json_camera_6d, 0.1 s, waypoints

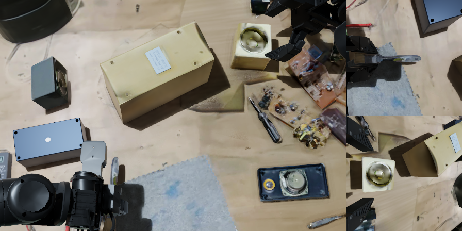R 230 -196 1052, -49 22 84, 6 -96 28, 108. L -145 218 972, 1 34 94, 100 3 -2, 27. Camera 1054, 0 -28 -96
{"right": {"position": [0.230, -0.196, 1.052], "rotation": [-0.867, -0.191, -0.460, 0.061, -0.957, 0.282], "gripper": 0.108}, "left": {"position": [-0.145, 0.218, 0.972], "rotation": [0.035, -0.941, 0.335, 0.999, 0.030, -0.020], "gripper": 0.027}}

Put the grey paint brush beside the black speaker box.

{"right": {"position": [0.229, -0.196, 1.052], "rotation": [-0.868, -0.186, -0.460, 0.056, -0.958, 0.281], "gripper": 0.108}, "left": {"position": [-0.180, 0.204, 0.977], "rotation": [0.243, -0.916, 0.321, 0.970, 0.234, -0.067], "gripper": 0.000}}
